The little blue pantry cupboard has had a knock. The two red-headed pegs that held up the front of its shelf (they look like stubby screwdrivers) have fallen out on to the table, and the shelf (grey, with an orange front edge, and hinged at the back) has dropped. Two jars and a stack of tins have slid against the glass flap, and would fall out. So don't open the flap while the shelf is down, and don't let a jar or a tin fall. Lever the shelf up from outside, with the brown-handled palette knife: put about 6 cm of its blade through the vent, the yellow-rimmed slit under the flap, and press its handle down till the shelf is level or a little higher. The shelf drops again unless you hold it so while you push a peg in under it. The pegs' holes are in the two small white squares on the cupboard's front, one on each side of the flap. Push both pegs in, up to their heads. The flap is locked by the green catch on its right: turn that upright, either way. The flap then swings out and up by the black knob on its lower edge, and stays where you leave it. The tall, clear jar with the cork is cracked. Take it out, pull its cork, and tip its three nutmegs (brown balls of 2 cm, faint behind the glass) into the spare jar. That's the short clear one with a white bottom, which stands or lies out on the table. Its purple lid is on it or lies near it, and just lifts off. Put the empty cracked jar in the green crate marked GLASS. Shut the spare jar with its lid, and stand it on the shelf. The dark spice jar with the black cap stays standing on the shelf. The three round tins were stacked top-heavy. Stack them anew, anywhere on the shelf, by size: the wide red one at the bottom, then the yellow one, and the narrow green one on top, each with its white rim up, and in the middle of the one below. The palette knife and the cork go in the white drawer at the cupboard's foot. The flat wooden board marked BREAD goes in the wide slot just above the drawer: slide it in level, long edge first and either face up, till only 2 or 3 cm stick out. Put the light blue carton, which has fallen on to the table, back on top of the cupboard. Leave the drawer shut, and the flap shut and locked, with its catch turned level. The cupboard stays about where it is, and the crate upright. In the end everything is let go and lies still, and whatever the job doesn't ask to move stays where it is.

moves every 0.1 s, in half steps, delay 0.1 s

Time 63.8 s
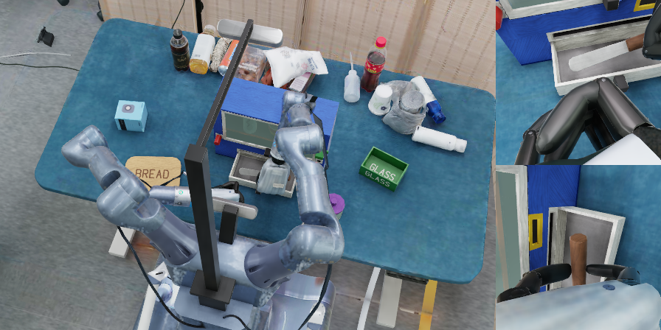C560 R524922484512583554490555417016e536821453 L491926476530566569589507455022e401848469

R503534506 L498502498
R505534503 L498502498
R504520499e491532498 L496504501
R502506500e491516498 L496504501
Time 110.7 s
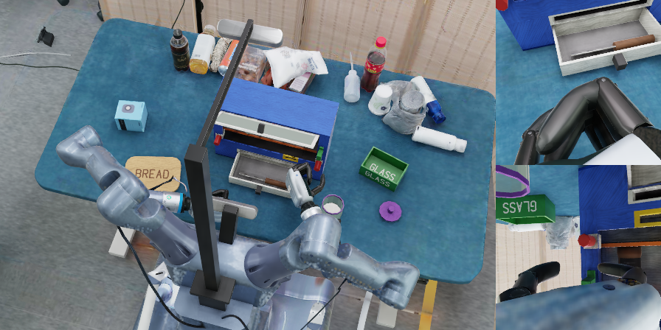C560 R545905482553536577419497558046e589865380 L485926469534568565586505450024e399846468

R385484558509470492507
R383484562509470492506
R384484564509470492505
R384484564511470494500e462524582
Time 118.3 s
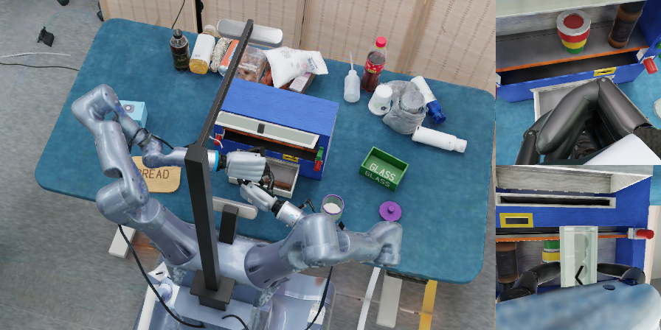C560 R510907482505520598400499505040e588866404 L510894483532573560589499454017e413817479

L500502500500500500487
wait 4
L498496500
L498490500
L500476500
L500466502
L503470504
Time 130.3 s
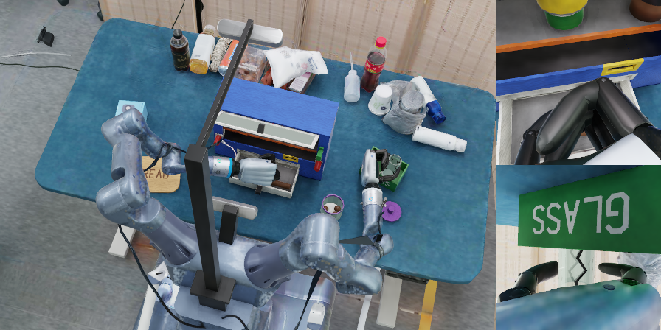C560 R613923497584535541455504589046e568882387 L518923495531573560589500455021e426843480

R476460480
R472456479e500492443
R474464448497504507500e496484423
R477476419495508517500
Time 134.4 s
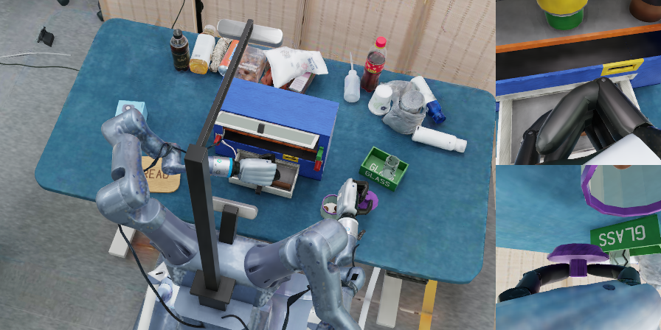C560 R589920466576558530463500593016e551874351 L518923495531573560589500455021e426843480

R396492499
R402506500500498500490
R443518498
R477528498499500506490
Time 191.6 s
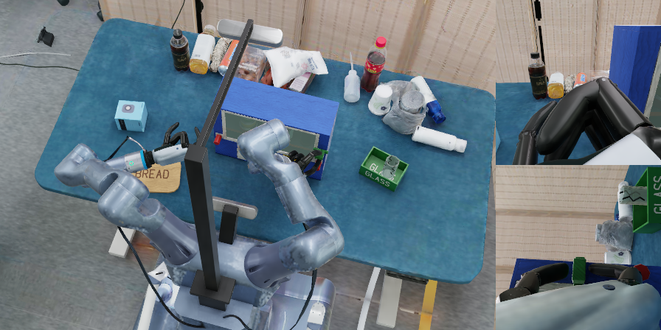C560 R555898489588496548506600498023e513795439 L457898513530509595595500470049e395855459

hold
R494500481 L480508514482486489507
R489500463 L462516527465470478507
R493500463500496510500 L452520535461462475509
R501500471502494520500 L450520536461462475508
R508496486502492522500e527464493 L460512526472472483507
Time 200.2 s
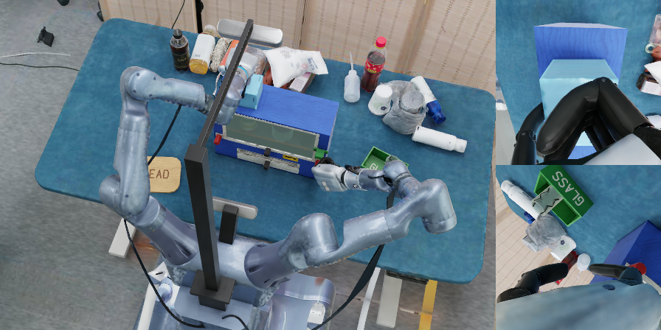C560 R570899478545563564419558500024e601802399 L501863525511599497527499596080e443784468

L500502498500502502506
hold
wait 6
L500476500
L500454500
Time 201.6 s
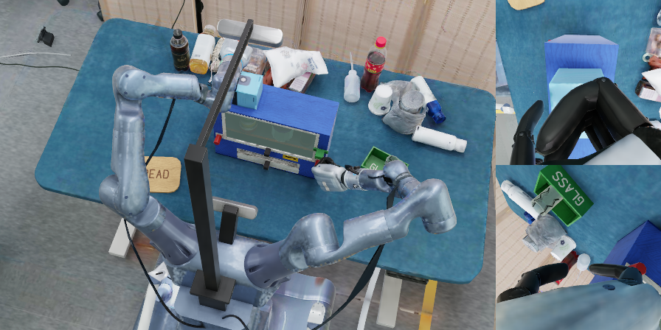C560 R570899478545563564419558500024e601802399 L492854528504600494526505596082e437781466

L404566495484490513500
L413586481488490510500
L421598470488494512500
L425600469490494512500
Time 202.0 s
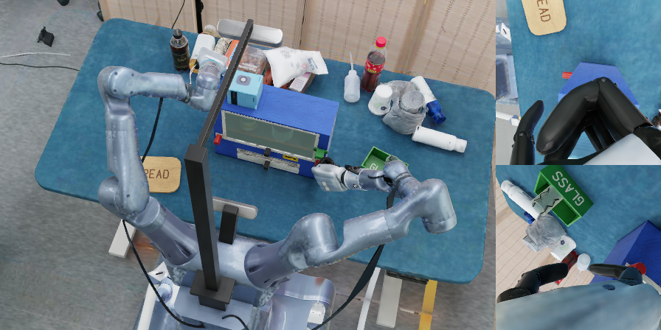C560 R570899478545563564419558500024e601802399 L474870525496599484519516597083e431783469

L429604466490492510500
L426604465490492510500
L424602465488492510500
L423600467488492510500
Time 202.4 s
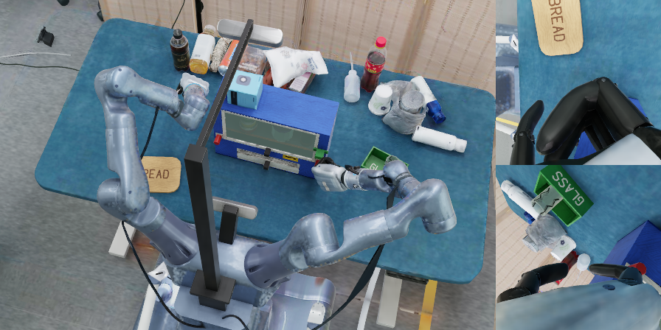C560 R570899478545563564419558500024e601802399 L462889519492597478513523596083e430790473

L419600470488492510500
L415600471486492511500
L416598473485490509500
L418598476485490509500
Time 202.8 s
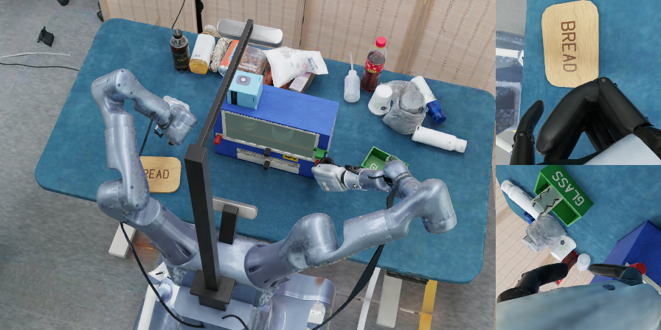C560 R570899478545563564419558500024e601802399 L443912512487594467504534594083e426803479

L424602473485490509500
L429606470485492509500
L458564481491496506500
L487520494
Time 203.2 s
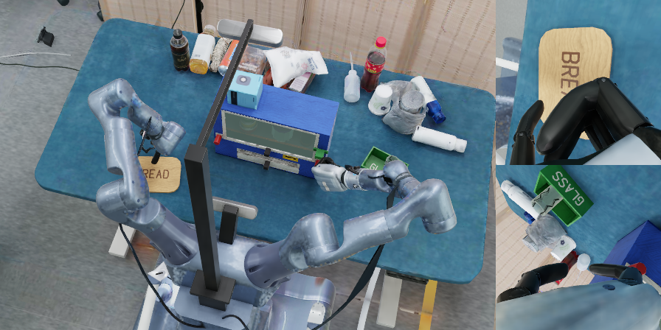C560 R570899478545563564419558500024e601802399 L430930507483589458496542591083e423815481

L501500504
hold
hold
hold
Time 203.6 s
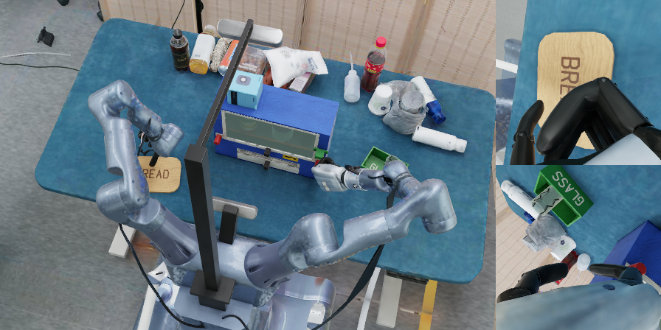C560 R570899478545563564419558500024e601802399 L430930508483589458496542591083e423817482

hold
L502510500
L502520500
L500524500
L498524500
L498520498
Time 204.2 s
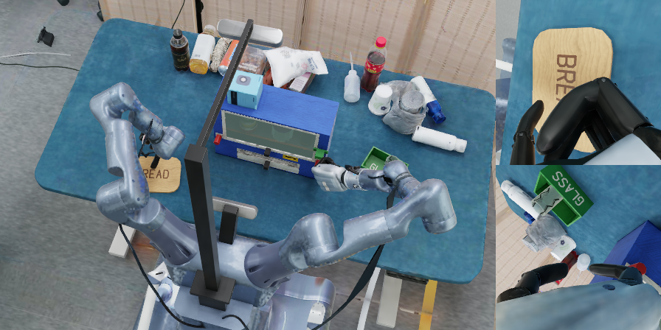C560 R570899478545563564419558500024e601802399 L430934508483589458497542591083e423820482

L498514498
L496506491
L497502484
L496500478
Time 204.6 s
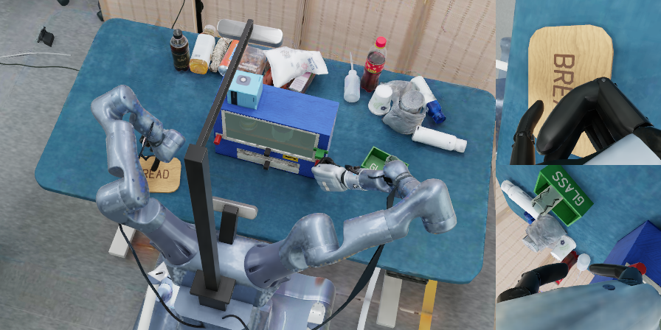C560 R570899478545563564419558500024e601802399 L430936506484589458496542591083e423822482

L496500478
L496500466
L496502454
L495502448
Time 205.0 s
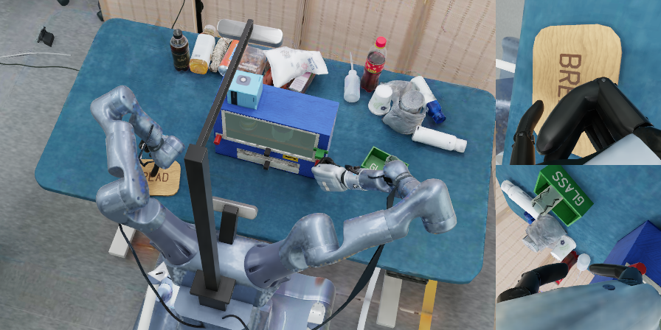C560 R570899478545563564419558500024e601802399 L430936499484590459496541591083e423823482

L495500450
L495500450
L495500450
L495500448
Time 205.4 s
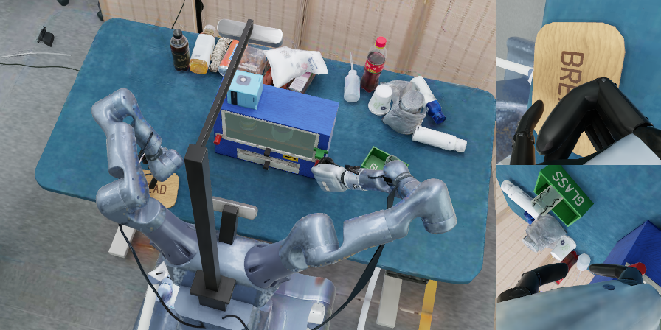C560 R570899478545563564419558500024e601802399 L429936489484590459496541591083e423826482

L495500450
L495502462
L495502474
L497500486
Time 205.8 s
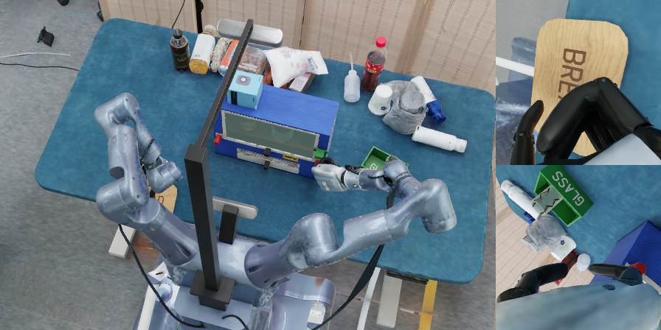C560 R570899478545563564419558500024e601802399 L429936482484590459496541591083e424830482

L497500494
hold
hold
L498490502
L497480505
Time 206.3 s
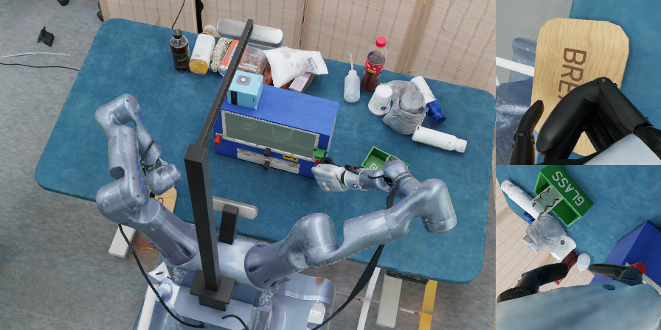C560 R570899478545563564419558500025e601802399 L429935481483589458496542591083e423829482

L495466505500496498500
L494456501499492494500
L483466495497474484495
L472480491493456475495
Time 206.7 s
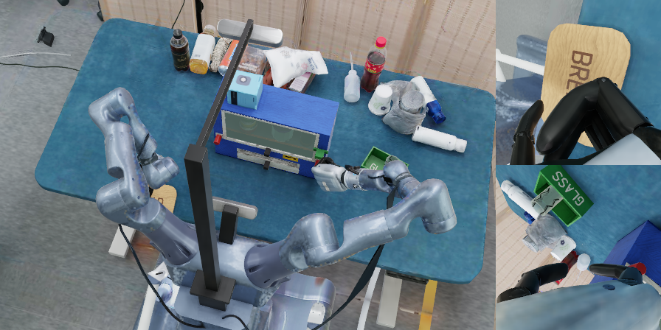C560 R570899478545563564419558500025e601802399 L428929481492590456492543590083e416821480

L459486485491448471492
L461486485490446467493
L458486479490444467492
L458484479492444467494
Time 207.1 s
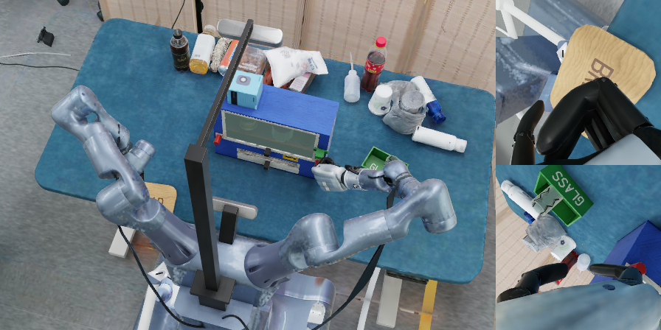C560 R570899478545563564419558500025e601802399 L421926477525585453473553581076e401810472

L457484477492444467491
L455486476492444467494
L455492476492444467492
L456496473492444467494
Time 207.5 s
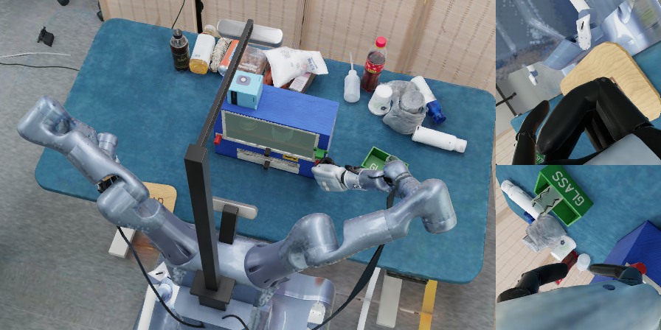C560 R570899478545563564419558500025e601802399 L412924472564569468458568560062e387800456

L460504471492444467491
L462510470492444467494
L466516472492444465492
L471522473492446465494
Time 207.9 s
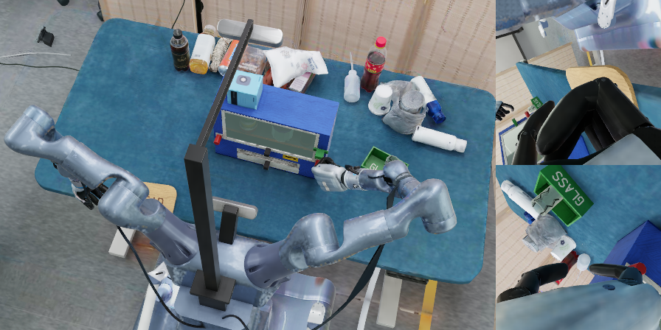C560 R570899478545563564419558500025e601802399 L405925466585552491455580541051e383799450

L481530473492448465492
L488534470492450465494
L498538468491450463500
L503540471491450463500
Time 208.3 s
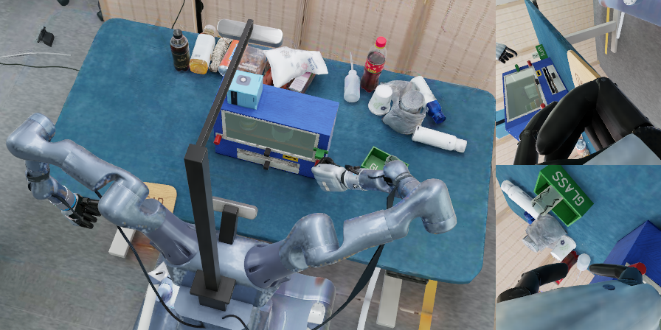C560 R570899478545563564419558500025e601802399 L400933461592527529467593517041e379814451

L516540475493452463500
L524538475493452463500
L535534481491450461500
L543530488493450461500
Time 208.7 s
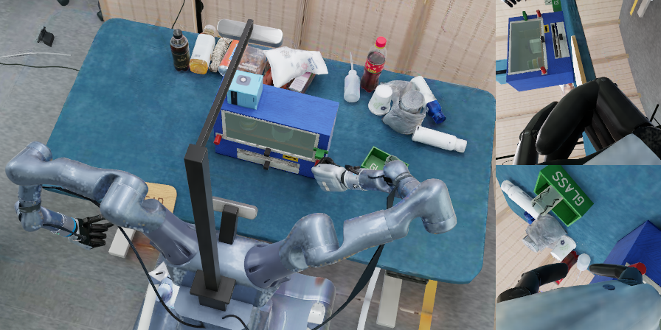C560 R570899478545563564419558500025e601802399 L404940456580507560490599502041e375831443

L528516495498472476500
L509506496499492492500
L497500505
hold
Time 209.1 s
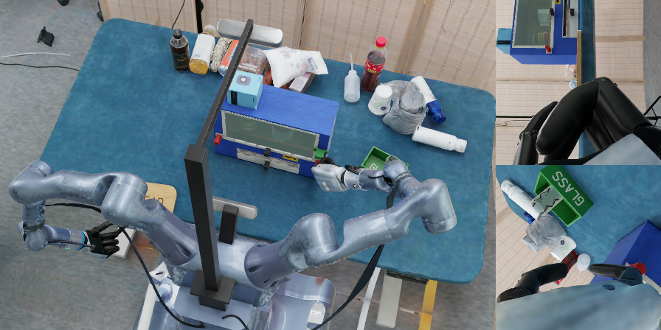C560 R570899478545563564419558500025e601802399 L408942455572499570501600500041e375839439

hold
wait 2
L498500511500508502500
L496500523500516502500
L496500531502520502500
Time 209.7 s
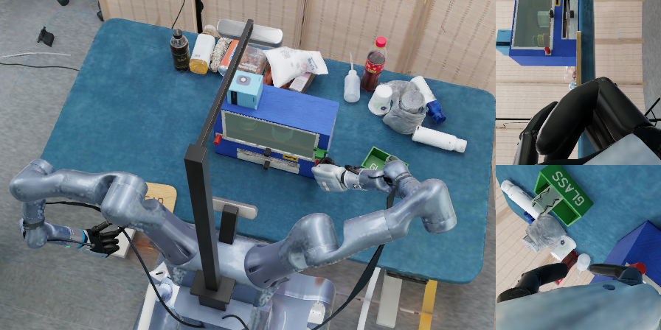C560 R570899478545563564419558500025e601802399 L407943458575500566500600500041e376839441

L499500529502520500500
L521500527500512498500
L538500530
L530498521
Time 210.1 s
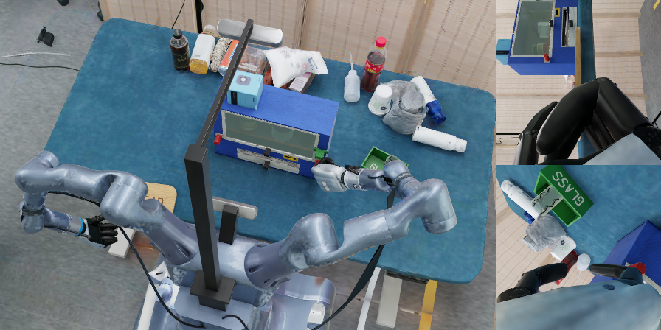C560 R570899478545563564419558500025e601802399 L411943463581500559501600499041e378839446

L513498514
L503500506502500502462
L501500506502500500462
L499500504500498500494
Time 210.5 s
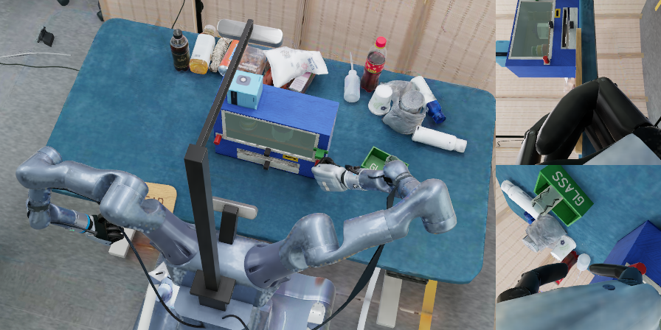C560 R570899478545563564419558500025e601802399 L412942465581500559500600500005e378838448

hold
hold
hold
hold
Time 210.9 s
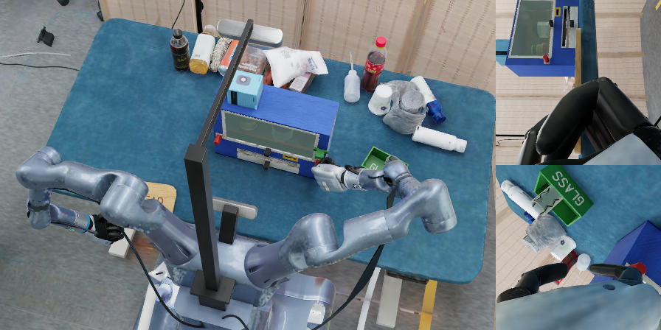C560 R570899478545563564419558500025e601802399 L413942465580500559500600500005e378837448

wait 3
L498492500
L498484500
L504462501
L510444500
L546440496502504500499
